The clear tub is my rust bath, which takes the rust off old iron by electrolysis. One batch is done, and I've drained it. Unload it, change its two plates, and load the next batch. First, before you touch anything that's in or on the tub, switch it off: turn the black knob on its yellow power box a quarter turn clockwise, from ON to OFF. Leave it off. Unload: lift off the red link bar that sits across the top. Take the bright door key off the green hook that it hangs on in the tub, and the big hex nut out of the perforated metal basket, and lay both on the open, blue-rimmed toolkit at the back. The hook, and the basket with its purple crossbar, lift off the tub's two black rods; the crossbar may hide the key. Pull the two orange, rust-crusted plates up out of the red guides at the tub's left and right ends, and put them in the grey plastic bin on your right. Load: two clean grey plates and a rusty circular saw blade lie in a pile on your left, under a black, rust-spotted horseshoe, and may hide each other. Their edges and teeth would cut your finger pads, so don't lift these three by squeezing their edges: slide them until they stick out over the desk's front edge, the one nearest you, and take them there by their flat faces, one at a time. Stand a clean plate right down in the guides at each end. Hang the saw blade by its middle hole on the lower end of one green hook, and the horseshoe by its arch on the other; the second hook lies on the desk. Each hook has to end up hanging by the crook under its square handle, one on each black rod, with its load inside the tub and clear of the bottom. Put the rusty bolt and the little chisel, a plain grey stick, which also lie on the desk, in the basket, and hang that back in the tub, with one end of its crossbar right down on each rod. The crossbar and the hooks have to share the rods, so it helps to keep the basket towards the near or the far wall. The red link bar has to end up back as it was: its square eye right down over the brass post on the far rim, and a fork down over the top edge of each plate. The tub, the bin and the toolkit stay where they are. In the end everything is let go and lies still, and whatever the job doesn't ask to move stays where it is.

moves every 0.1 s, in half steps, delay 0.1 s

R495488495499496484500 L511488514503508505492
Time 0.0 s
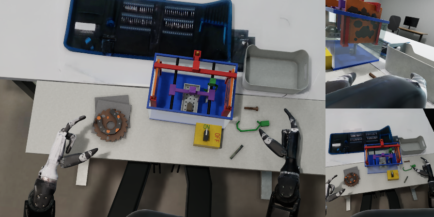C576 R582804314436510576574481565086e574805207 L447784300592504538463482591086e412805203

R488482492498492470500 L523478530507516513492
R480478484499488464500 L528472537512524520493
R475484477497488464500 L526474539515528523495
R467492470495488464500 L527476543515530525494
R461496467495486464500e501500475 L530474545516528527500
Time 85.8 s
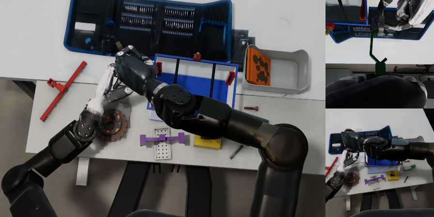C576 R483739341506569572400500508015e561710280 L480772342596489527472485595029e403787265

L480500494
L478504494
L480502492
L478502494
L483502495500498498500
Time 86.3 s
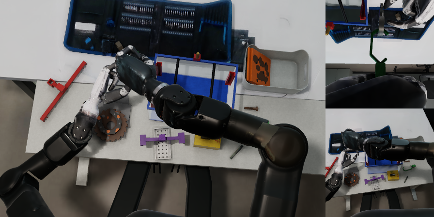C576 R483739341506569572400500508015e561710280 L476772341596489527472486595029e400786263

L485502495
L484502493e481486496
L481500496e479484496
L483502497
L491500498
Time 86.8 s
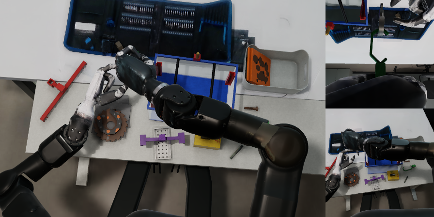C576 R483739341506569572400500508015e561710280 L473772340595488528471486595029e397785261

L496500499
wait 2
L511502504502504500500
L522504508502506500500
L522506506
L523498503
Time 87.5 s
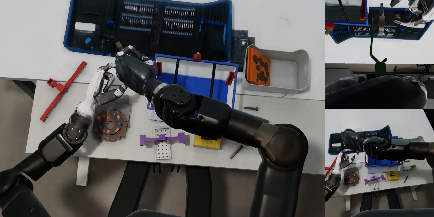C576 R483739341506569572400500508015e561710280 L473773341596489527472486595029e397784262

L521498504502502500500
L519496504
L515498503
L513498503
L513498505
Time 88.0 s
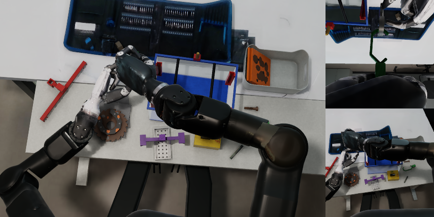C576 R483739341506569572400500508015e561710280 L478772341596487525473485595029e400785264

L515498505
L513498503
L507498503502500500468
L500500502500500500468
L500502500500500500492
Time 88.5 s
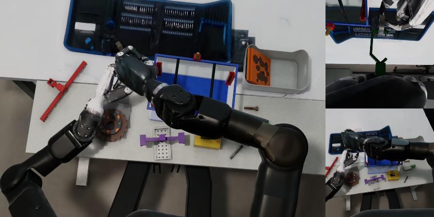C576 R482739340506569572400501508015e561710280 L480771342596487525473485595011e402786265

L500502500500500500494
L500502500500500500494
L502500500500502500494
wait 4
L498494500
L496486499
L488480500
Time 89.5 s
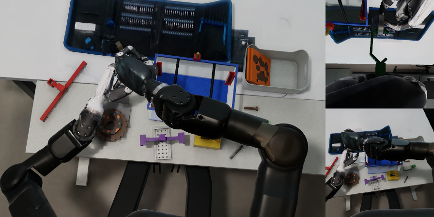C576 R482739340506569572400501508015e561710280 L480772342596487525474485595010e402785266

L482478502
L466482505
L456484505
L453490510506498511494
L456496513511498524494
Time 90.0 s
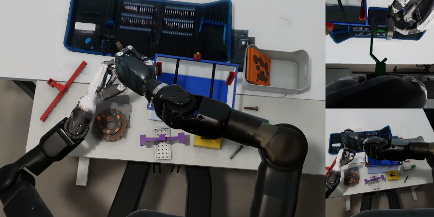C576 R482739340506569572400500508015e561710280 L475768342597488523475484596010e398782265

L465496517515498534494
L473494520518498537494
L482492524518500537494
L490494529518500537494
L495494536518496537494
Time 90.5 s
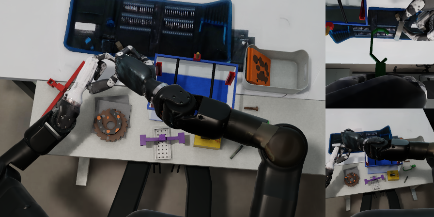C576 R482739340506569572400500508015e561710280 L468769346596514523483466592010e392773268

L501496536518496537494
L508498541517496535494
L512498547517496535494
L517502552515494536494
L521504555515492536494
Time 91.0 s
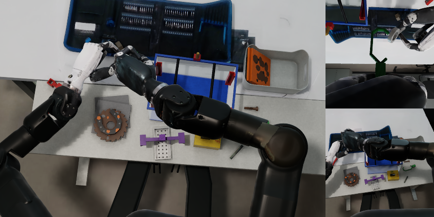C576 R482739340506569572400500508015e561710280 L468771356585542531494449586010e394765275

L530512557515492536494
L535520560513492534494
L534528558508488531494
L534532554504486530494
L530524537502492520494
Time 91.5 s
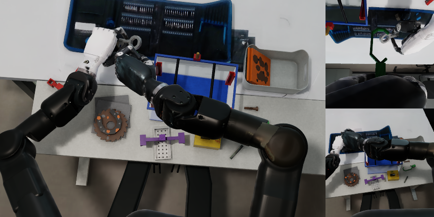C576 R482739340506569572400501508015e561710280 L473779370564563544503441581010e405763285

L527528533499490516494
L518546537494484520494
L519546533493484518494
L522558520485482507494e599586484
L519578514477480507494
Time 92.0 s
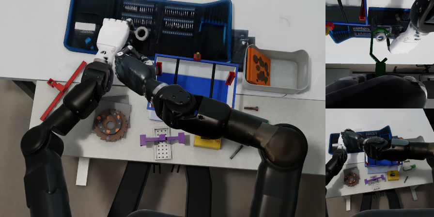C576 R482739340506569572400501508015e561710280 L476787380543576549506443582010e421770289

L517562511480484504494
L516554509481486506494
L511554514478484511494
L510540510483488506494
L517532505492496502494
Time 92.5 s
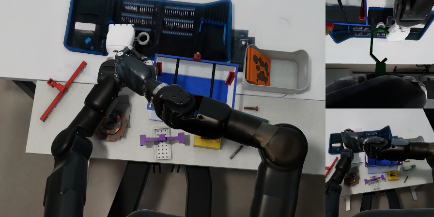C576 R482739340506569572400501508015e561710280 L476806383528588539497460592010e438777288

L509532506
L503534505e533512493
L504522501500498500494e529512492
L510520498
L508518498
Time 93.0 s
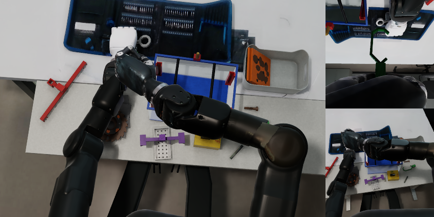C576 R482739340506569572400501508015e561710280 L477813384526589537495463593010e446778288

L502518500
L502514502
L502512502
L502510502
L505508503e520504496
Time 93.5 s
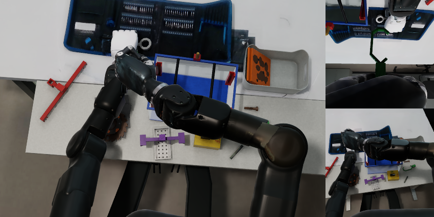C576 R482739340506569572400501508015e561710280 L477818384526589537495463593010e448779288

L504510501e522504496
L508508498499500494494
L508502498
L504504497500500498524
L504502499500500500524
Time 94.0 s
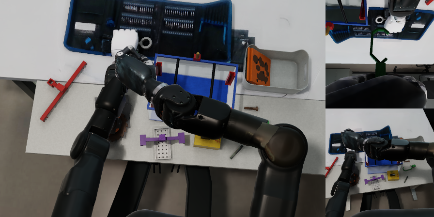C576 R482739340506569572400501508015e561710280 L477818385527589538495462592011e450779288

L502504500500500500513
L502500500
hold
hold
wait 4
L502476500
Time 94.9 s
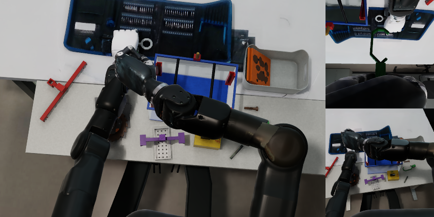C576 R482739340506569572400501508015e561710280 L477818385527589537495462592023e450779287

L502452500
L493448487504510507500
L485458475507520513500
L472482453506526519500
L466504435505530524500e435550454
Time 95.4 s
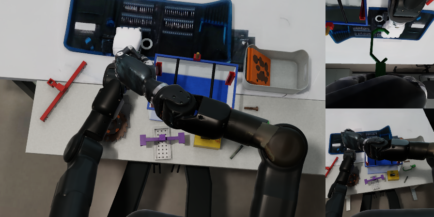C576 R482739340506569572400501508015e561710280 L480808380527589536507461592023e443783285

L465510428505528524500e440550447
L466510425501520516500
L467508431501518516500
R499502496498490500490 L466506433501518516500
R496504493498480502490 L466504432499520516500
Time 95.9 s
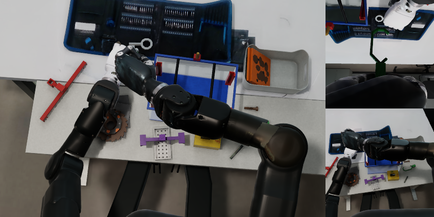C576 R482739340505569572400501507015e561710280 L475809363520592534533461586023e429791274

R501506494498478502490 L467504429499520516500
R506508499498488500490 L474504452500512510500
R506510501500488500490 L473504450498512511500
R501514496500480502490 L473500438497516513500
R503520495498478502490 L467496431497518515500
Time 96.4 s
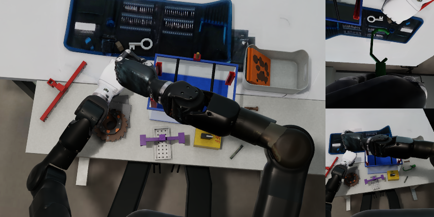C576 R480739338491568572401499489015e564710280 L470808348516594531549466580023e417793267

R506516501498486500490 L472500455498510511500
R504518499498486500490e505492497 L472500455496512509500
R499520494498480500490e504490497 L469498441492518512500
R499518496500480500490 L462492434495518515500
R500508500500488502490 L469496457496510511500
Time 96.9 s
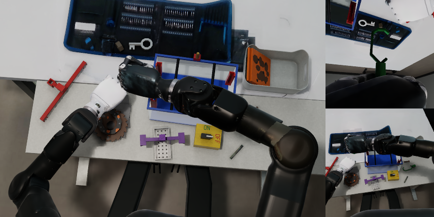C576 R480744336478569569404498472015e566711279 L464808334511596525563474573023e405791261

R497516496500484500490 L468496455494514509500
R492526491500476500490e492498502 L464494444490520512500
R492530491498478500490e486496503 L456490446491520514500
R483532489500474498490 L455494448486524513500e430430496
R474526485502470502490 L455496452484526513500e429420502
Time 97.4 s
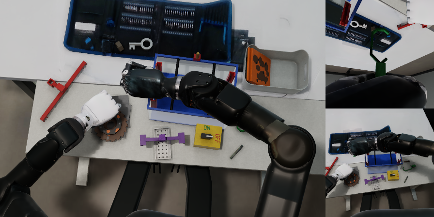C576 R479749335465569563411497454015e565712280 L458807319507599515576485563023e394785257

R479524488500480500490 L460496474491516514500
R481532488500482498490e471504506 L475498489493512507500
R477530486502478498490e465502507 L485506489493514504500
R477526488503480495490 L488510490493514504500e476452513
R476516491504484499490 L489506494495510503500e475446517
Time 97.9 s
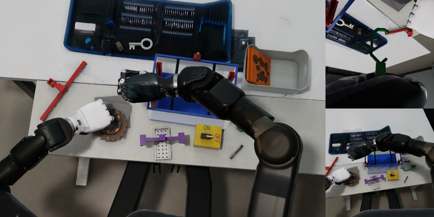C576 R475755332453569556422498438015e559714281 L453809312503600503586496551023e385774257

R482516493502488500490 L486498501499504506500
R489518496500490498490 L493494506
R491520496500492498490e476500503 L498496502
R491520496502492498490e478500502 L498498502e490468512
R491516496504492497490 L498496502e488462513
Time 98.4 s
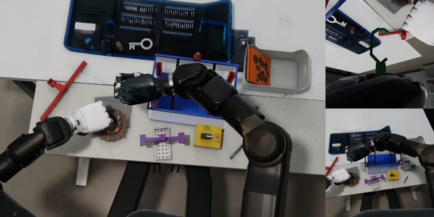C576 R472758331449569552428500430015e554716282 L451810311501600501588498548023e382768259

R489508496502492500490 L495494505
R493506497 L499492506
R496506499 L501494504
R498504498 L498496502
L498496502
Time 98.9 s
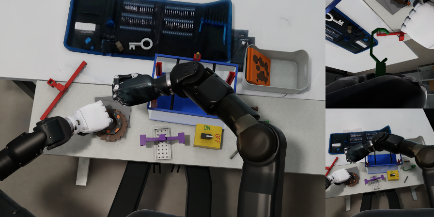C576 R470759330447568551431501428015e552716283 L451809311501600502588499548023e381764261

hold
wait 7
L500512500
L500522500
L500526498498502500500
L499524496e499490506
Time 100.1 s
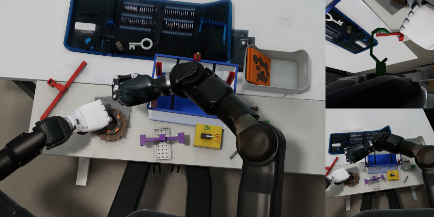C576 R470759330447568551431501427015e551716283 L451810312501600503587498548023e381764260

L502520498e498486509
L498516500
L497512505
L498516502
L498512500e499490506
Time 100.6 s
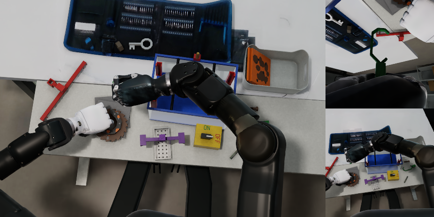C576 R470759330447568551431501427015e551716283 L451815311501600501588498547023e381763261

L498506500500500502473e497486507
L498504498500502502473
L498502500500500502492
L498502498500500502492
L500502498500500500492
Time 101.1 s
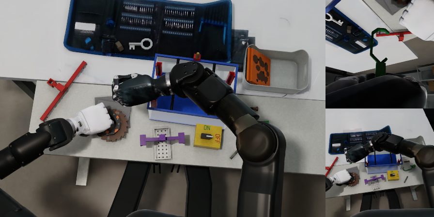C576 R470760330447568551431501427015e551716283 L451816311502600502588498547012e381762262

L498504498
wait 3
L500478500
L500456500
L498442502502496498492
L500436510502492491492
L500460510501484484492
L500484510501478475492
